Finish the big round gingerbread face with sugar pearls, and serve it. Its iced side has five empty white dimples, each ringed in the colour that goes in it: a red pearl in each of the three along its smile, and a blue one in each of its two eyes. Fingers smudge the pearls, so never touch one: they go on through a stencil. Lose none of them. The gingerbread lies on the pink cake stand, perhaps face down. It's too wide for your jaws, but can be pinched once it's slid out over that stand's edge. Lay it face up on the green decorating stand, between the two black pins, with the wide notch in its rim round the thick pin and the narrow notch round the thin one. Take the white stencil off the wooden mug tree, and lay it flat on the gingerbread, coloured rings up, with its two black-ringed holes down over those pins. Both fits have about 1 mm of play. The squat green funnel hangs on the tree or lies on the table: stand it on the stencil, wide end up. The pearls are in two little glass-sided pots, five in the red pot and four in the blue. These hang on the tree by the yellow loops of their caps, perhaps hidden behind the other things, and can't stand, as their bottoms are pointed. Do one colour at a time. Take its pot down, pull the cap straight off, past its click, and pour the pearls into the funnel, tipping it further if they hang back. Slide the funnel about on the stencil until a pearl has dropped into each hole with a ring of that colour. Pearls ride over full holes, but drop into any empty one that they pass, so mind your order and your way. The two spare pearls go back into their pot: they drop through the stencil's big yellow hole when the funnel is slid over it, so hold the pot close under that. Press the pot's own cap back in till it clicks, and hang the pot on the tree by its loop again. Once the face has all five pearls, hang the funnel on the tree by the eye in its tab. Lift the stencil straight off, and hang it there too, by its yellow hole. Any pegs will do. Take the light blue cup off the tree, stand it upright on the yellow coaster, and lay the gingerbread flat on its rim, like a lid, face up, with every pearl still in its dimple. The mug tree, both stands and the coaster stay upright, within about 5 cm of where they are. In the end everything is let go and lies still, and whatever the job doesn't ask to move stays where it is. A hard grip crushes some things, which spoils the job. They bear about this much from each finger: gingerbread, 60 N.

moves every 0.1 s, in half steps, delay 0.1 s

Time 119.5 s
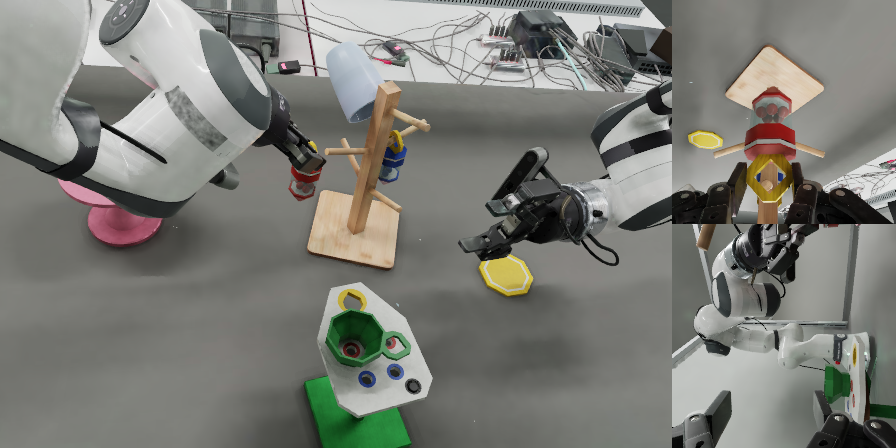C549 R565631367412482457483598494068e639543337 L511637402555575537444499583038e430529294

L495484489
L497492494
hold
L502504500
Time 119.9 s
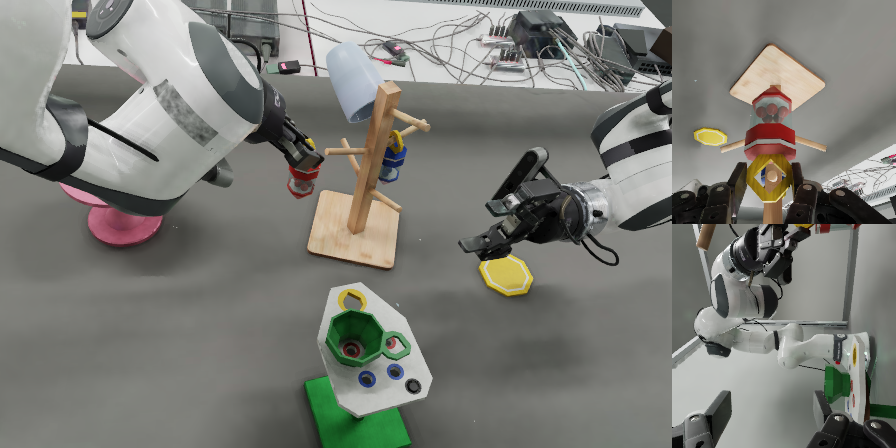C549 R565631367412482457483598494068e639543337 L510634400556574537446499584038e429528290

L504504503
L503504504
L503504504
L503504506
L503504506
L503504506
L503504506
L503504506
L503504506
L503504506
L503502506
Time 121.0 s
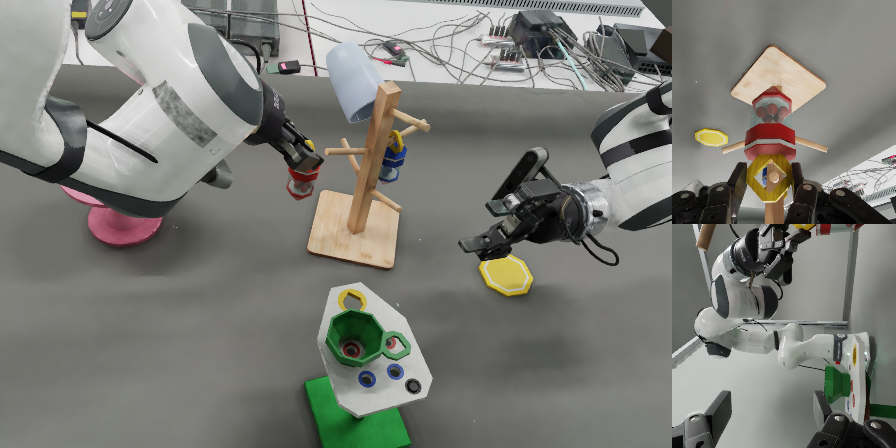C549 R565631367412482457483598494068e639543337 L510634400556574537446499584038e429528290

L503500506
L503500506
L501500504
hold
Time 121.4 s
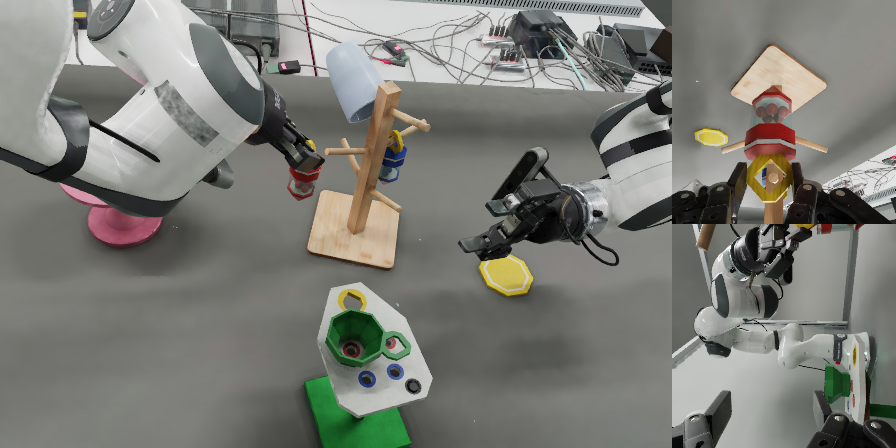C549 R565631367412482457483598494068e639543337 L510635400556574537446499584038e429528290

hold
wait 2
R496498499508502503500 L502492486500506500490
R494494499517502506500 L508486471500514498490
R488490496536502515500 L518472440498530498490
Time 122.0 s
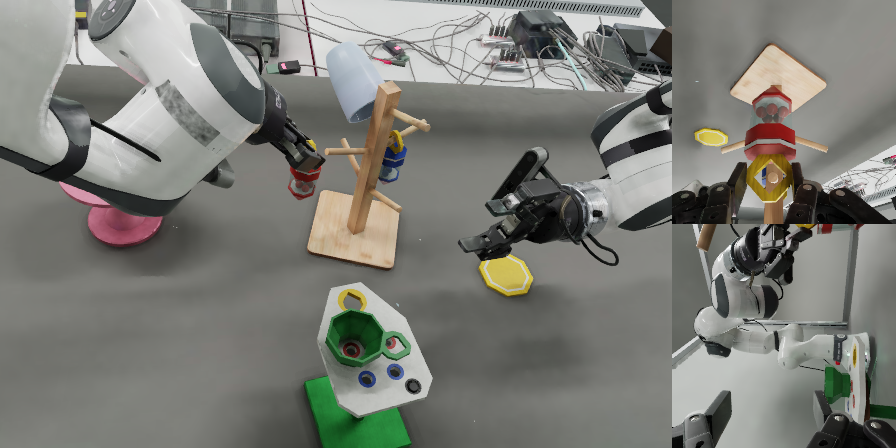C549 R564631367412482457483598494068e639543337 L510635400556574537446499584038e429528291

R483486494552504521500 L523456414499542496490
R479484489563504526500 L534432394499552496490
R477482487571502527500 L538420378501556496490
R478482485575502528500 L547416371500558500490
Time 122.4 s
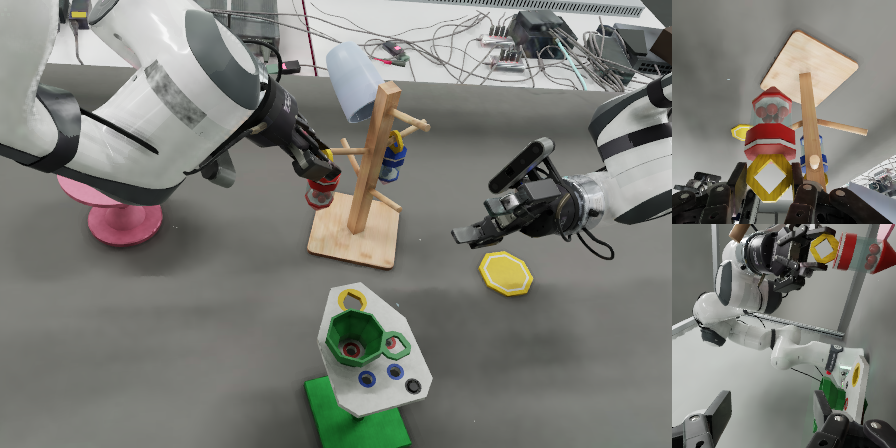C549 R562629367412483456475596513068e640542336 L516632393564573525463501593038e428528288

R478482485575502528500 L551420372502558502490
R482482484575502528500 L555422376502558502490
R484484482577500528500 L562424379502558502490
R486484480577500528500 L561430389502556502490
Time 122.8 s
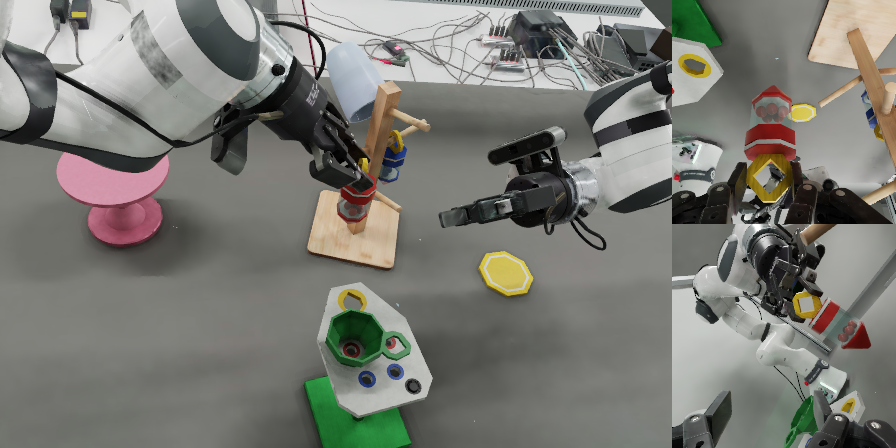C549 R557625367412487454463578550068e642540332 L528618375571570502496501600038e427526279

R486486480577498528500 L556436396500552502490
R489486478577498526500 L541450415500542502490
R489488478577498526500 L527462431500534502490
R489488478579498526500 L512480453501522504490
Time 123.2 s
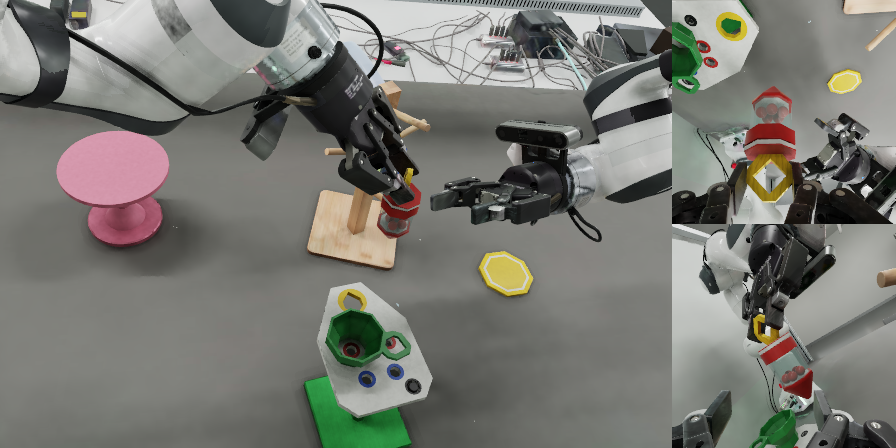C549 R553622367412490454456554572068e645537330 L537609363571569486519500598038e427525278

R489486478579496526500 L500494470499514506490
R485490474570496521500 L495502479499508506490
R480492471562496518500 L492504483499506506490
R474498464543494512500 L492506483499504506490
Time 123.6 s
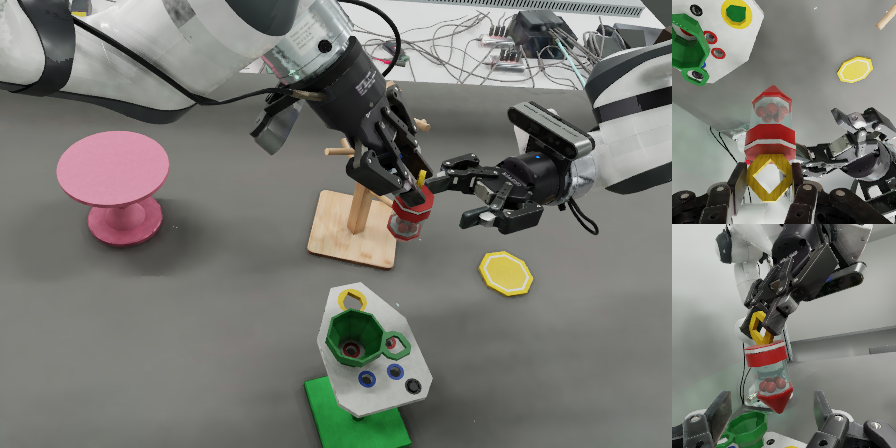C549 R549619366411496455454515588068e649535326 L540606359570569481526499596038e427525277

R469502462527494508500 L492506483499504508490
R480506469518494504500 L492504487497502506490
R488508482514496504500 L493500491
R497506494512498504500 L495498495
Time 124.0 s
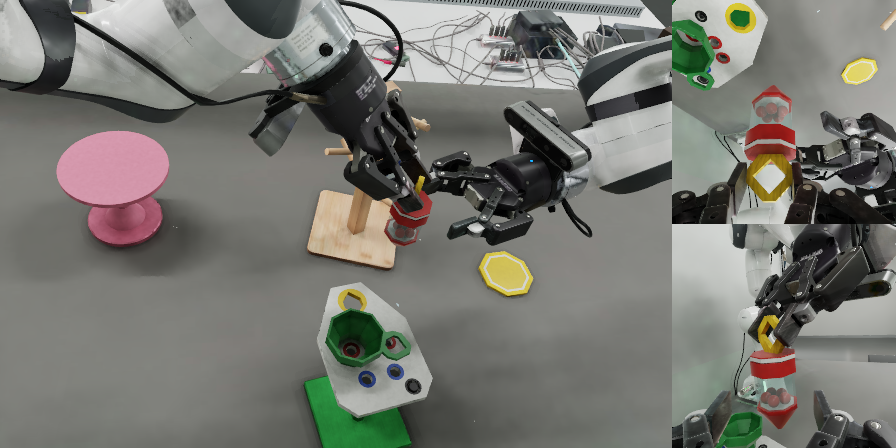C549 R545618361412498453453504588068e650533324 L539607358569570480529499596038e427525277

R500506500510498503500 L496496497
R500504500510498503500 L498496498
R500504500508498503500 L498496498
R500506500506498503500 L498496498
